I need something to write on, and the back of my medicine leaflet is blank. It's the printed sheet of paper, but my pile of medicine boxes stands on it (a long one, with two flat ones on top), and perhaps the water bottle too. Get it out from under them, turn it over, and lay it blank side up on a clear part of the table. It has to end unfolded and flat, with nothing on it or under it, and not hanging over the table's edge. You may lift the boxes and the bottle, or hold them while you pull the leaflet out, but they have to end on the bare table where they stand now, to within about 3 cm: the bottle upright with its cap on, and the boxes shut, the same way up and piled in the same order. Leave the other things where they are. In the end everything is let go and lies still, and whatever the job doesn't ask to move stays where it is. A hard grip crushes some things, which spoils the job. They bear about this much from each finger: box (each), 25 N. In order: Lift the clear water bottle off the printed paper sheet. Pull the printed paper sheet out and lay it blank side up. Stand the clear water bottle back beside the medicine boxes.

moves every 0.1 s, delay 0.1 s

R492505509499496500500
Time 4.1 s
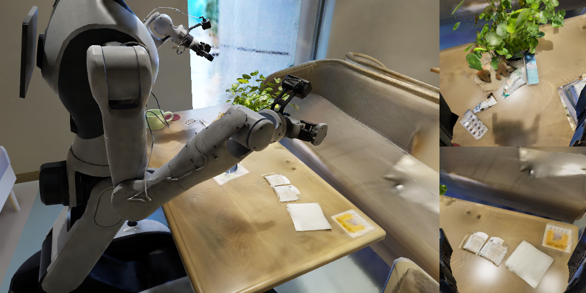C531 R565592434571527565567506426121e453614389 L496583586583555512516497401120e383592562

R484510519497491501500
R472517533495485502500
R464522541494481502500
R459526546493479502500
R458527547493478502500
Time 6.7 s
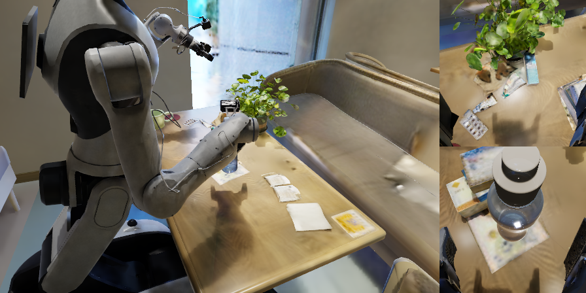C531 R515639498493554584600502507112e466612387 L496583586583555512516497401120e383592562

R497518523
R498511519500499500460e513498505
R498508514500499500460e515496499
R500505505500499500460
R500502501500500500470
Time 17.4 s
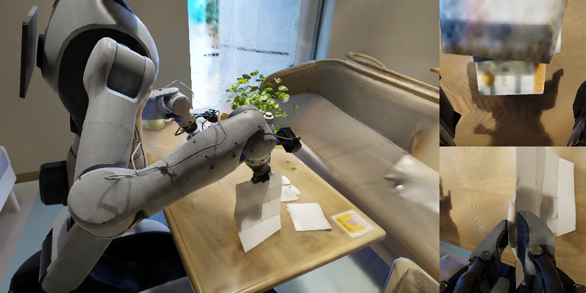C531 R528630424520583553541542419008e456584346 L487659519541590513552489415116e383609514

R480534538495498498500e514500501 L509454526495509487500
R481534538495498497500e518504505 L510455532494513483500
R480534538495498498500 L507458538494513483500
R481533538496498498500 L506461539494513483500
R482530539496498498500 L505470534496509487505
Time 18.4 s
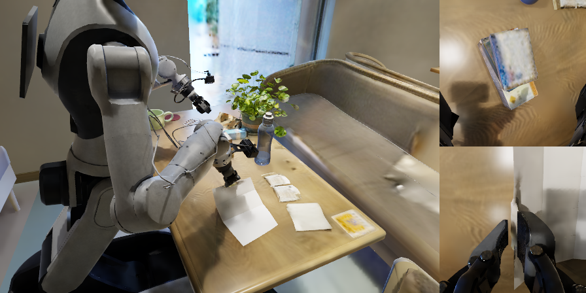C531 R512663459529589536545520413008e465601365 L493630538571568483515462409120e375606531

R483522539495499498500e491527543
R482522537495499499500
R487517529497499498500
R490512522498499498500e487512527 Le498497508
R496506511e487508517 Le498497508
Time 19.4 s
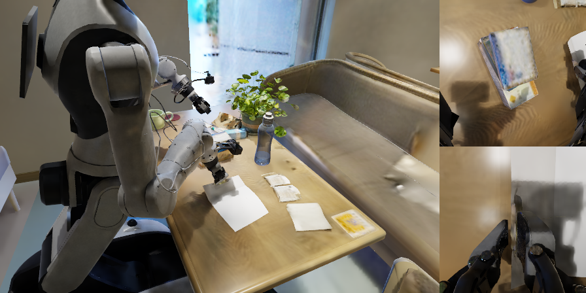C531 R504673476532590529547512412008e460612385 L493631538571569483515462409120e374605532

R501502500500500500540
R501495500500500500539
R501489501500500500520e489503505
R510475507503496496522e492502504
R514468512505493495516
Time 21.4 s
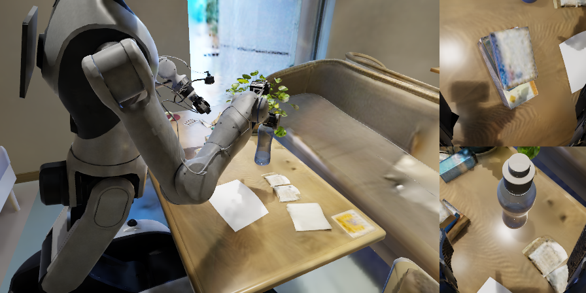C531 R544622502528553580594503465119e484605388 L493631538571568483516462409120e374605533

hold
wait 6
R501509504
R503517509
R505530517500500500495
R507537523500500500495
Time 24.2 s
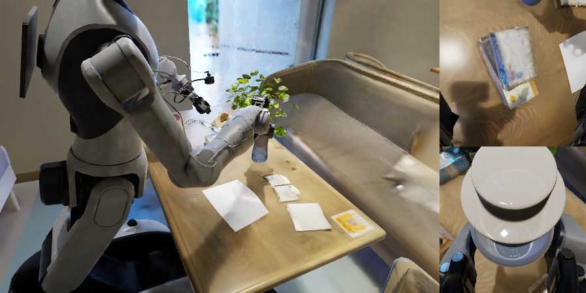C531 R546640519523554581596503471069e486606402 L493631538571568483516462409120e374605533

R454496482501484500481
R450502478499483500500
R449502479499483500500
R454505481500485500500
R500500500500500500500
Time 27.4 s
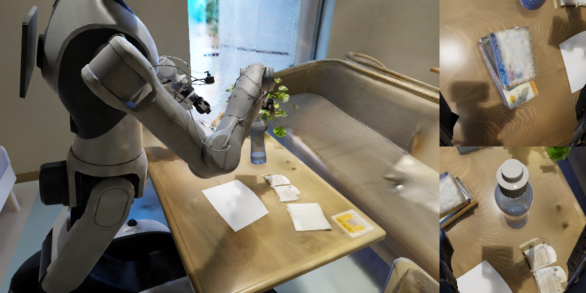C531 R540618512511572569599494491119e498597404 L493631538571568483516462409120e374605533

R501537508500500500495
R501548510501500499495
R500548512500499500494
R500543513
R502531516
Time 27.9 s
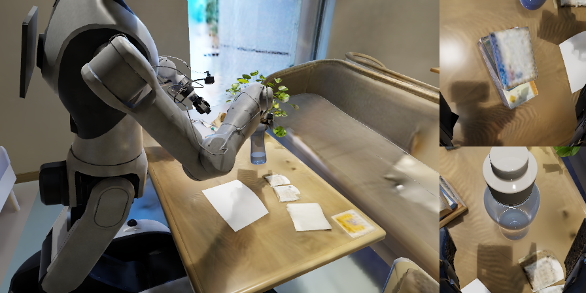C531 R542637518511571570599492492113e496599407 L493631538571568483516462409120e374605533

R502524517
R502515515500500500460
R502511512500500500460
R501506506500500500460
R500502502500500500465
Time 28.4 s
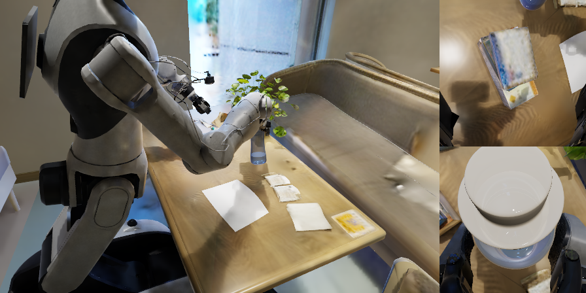C531 R543646525511571569599493491070e495599413 L493631538571568483516462409120e374605533

R500500500500500500475
R500500500500500500475
R499494499500499500475
R498488498
R490484493503498501490
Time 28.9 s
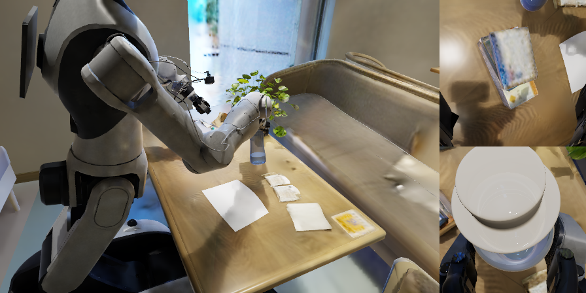C531 R541645524510572569599493492070e494600411 L493631538571568483516462409120e374605533

R483482489506498502490
R472491480507496503490
R463497475509493504490
R459500471510493505490
R459501471510493506490
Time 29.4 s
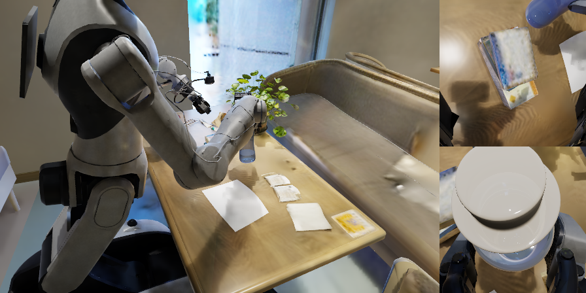C531 R526640515499562579600500501070e489603398 L493631538571568483516462409120e374605533

R465505475508494505490
R471508478506496504490e478505473
R482511486504497502490e483505485
R491514493
R498511496
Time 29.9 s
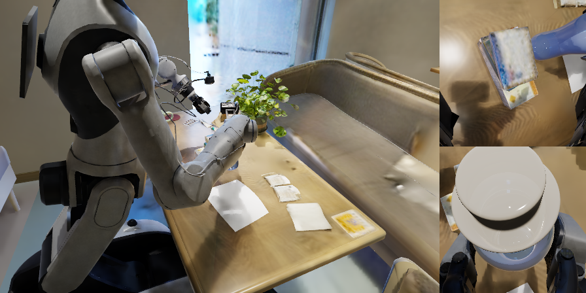C531 R514644507490553584599505509070e481606386 L493631538571568483516462409120e374605533

R499507498
R499503499500500501540
R499502499500500500540
R499502499500500500534
R499501499500500500514
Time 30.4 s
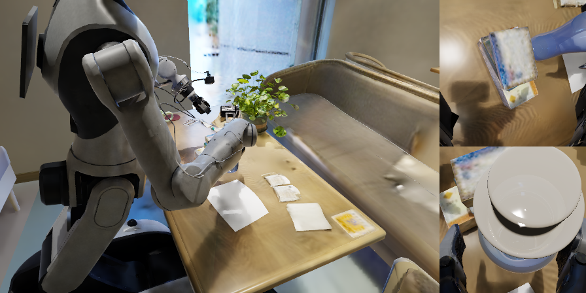C531 R514646507490553584600505508108e480606385 L493631538571568483516462409120e374605533

hold
hold
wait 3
R501495492
R501490485
R504483473500500500507
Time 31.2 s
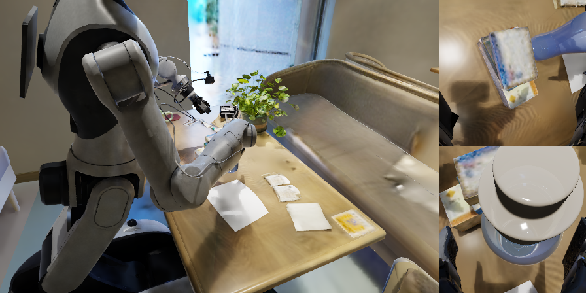C531 R514644504490553584599505508110e480604381 L493631538571568483516462409120e374605533

R505478466500500500507
R512475462499500499506
R514472461
R515476468
R513481476
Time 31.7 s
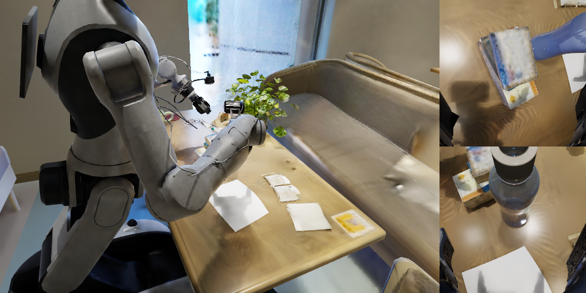C531 R518632486489553584599506509118e481598369 L493631538571568483516462409120e374605533

R507490488
R504497495
hold
hold
hold
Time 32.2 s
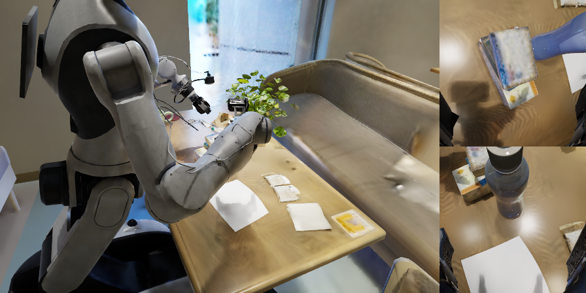C531 R520630483490554584599505509118e481594365 L493631538571568483516462409120e374605533

hold
hold
hold
hold
hold
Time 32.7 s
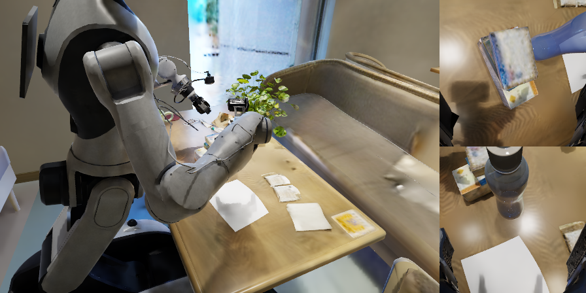C531 R520630483490554584599505509118e481594365 L493631538571568483516462409120e374605533

hold
hold
hold
hold
hold
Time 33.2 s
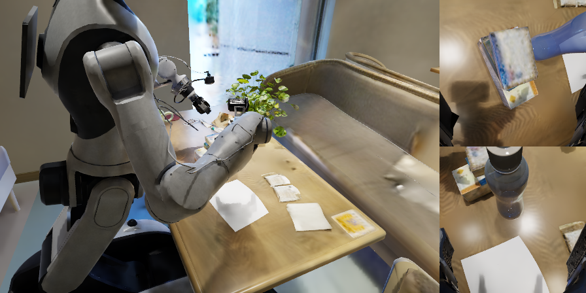C531 R520629483490554584599505509118e481594365 L493631538571568483516462409120e374605533

done
